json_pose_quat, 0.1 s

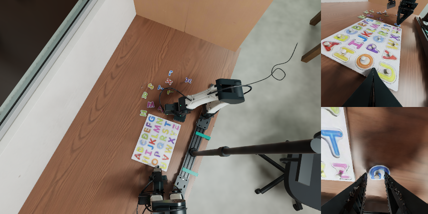R 154 -176 21, 2 1 -100, 17 -99 0, 37. L 155 165 19, 34 -81 -47, -89 -44 13, 0. Camera 166 119 1115, 11 -27 -96, -92 -39 0
{"right": {"position": [0.154, -0.176, 0.021], "rotation": [0.003, -0.996, -0.085, -0.008], "gripper": 0.037}, "left": {"position": [0.155, 0.165, 0.019], "rotation": [0.316, 0.747, -0.422, 0.404], "gripper": 0.000}}

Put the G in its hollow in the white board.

{"right": {"position": [0.155, -0.176, 0.021], "rotation": [0.003, -0.996, -0.084, -0.008]}, "left": {"position": [0.148, 0.174, 0.001], "rotation": [0.291, 0.774, -0.436, 0.356]}}
